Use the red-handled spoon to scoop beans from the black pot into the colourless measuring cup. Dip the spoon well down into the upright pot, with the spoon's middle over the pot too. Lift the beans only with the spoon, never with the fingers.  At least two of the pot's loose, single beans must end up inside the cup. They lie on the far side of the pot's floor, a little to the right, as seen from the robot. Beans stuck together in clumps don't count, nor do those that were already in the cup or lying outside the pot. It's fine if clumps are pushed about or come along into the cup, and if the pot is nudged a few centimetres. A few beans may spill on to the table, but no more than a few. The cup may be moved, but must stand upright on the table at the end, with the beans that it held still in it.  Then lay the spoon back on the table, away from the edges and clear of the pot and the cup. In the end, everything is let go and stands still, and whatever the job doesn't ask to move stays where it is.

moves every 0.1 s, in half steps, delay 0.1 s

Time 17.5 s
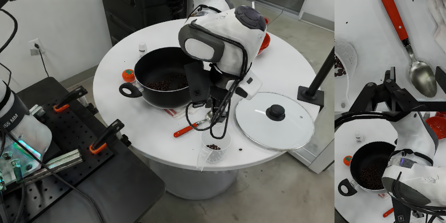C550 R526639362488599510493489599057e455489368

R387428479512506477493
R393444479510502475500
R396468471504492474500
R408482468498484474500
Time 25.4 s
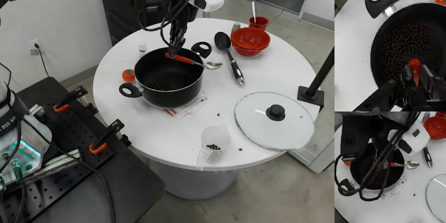C550 R497598392472596501497498600015e423463362

R445442562486528523490
R445446556486526523490
R441448559484528525490
R439450563482530527490
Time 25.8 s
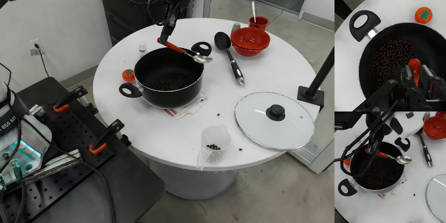C550 R491592401463593502510501600015e422462361

R447458554484526523490
R449466560482526529490
R447476562477526534490
R457498561470524542490
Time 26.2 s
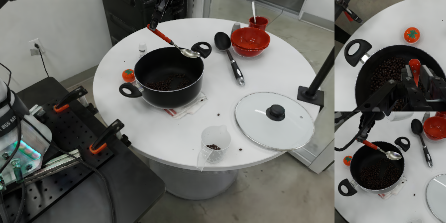C550 R483585410451587503521508598015e423463363

R469520556466520545490
R495550542462510549490
R511572531462502551490
R528584524464496547490
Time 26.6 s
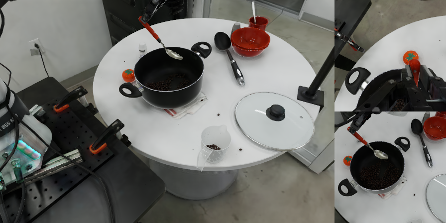C550 R477585418433574500525522594015e429473372

R534582521468494542490
R533570519473492534490
R527550516478494526490
R521534516480494520490
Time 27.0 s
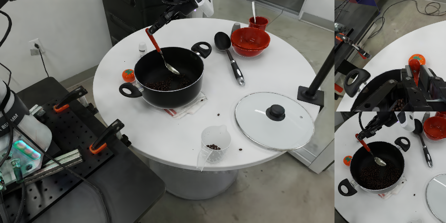C550 R481597420420559492516535592015e444493381

R517522515481494516490
R513516515483496515490
R511514513483496513490
R509514509483498511490
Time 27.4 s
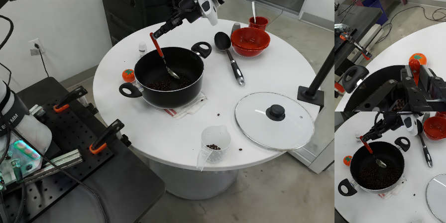C550 R483601421416552488511539591015e451505382

R507516507483498511490
R507516507483498511490
R503512506485498509490
R502508506485500507490
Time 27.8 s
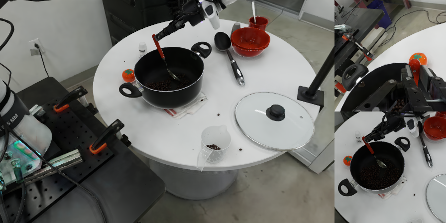C550 R485604422413548486508541591015e455512381

R500504504486500505490
R496498504486500503490
R496496504488500503490
R494496503488500501490
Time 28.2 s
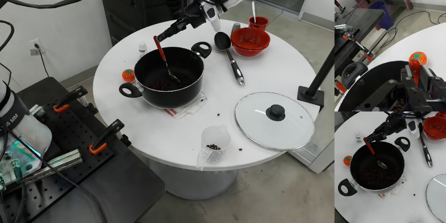C550 R486605422413546485506542590015e457516381

R494498502490502501490
R496502500492502501490
hold
hold
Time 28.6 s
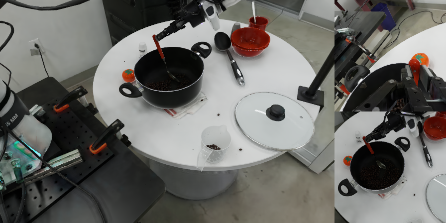C550 R485604423412545483506546588015e457517381

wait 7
R502504502
R504510504500500498490
R504516504
R502522502502500496490
R502528502
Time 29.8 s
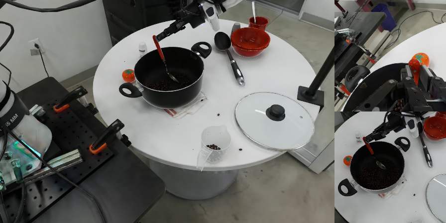C550 R485605423412544483506547588015e458518381

R502532502502500494490
R502534502503500492490
R502534500503500492490
R502532500503498492490
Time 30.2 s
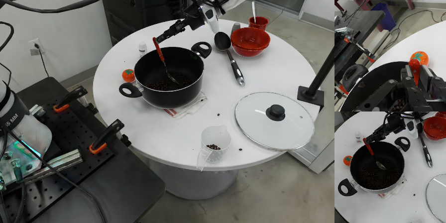C550 R485607423412545483507547588015e458519381

R500532500505498492490
R502530500505498490490
R502530500505498490490
R506532500505498488490
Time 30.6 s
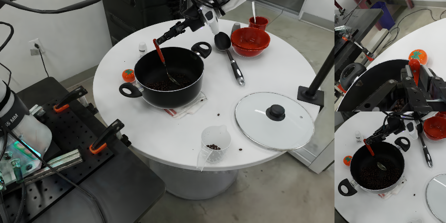C550 R485608423413546483507547588015e458519381

R510532501507498489490
R514530501507498487490
R516528501507498487490
R518526503507498485490
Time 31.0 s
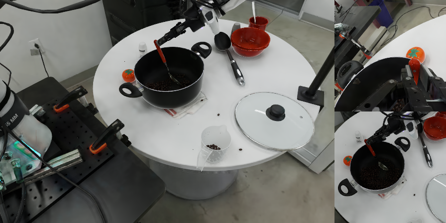C550 R486610424414548484509546588015e458519381

R522526504509498483490
R522524504509498483490
R520518502507498485490
R520516502507496485490
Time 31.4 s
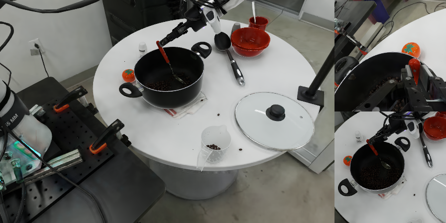C550 R488611425416552485511544589015e457519381

R518512501507496487490
R518510501507496487490
R520508502507496487490
R520504502507496487490
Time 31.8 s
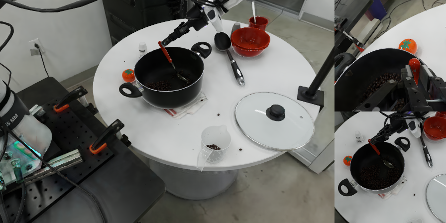C550 R490612426417555486512543590015e457518381

R522504502509496485490
R522502504509496485490
R522502502507496485490
R520500502507496487490
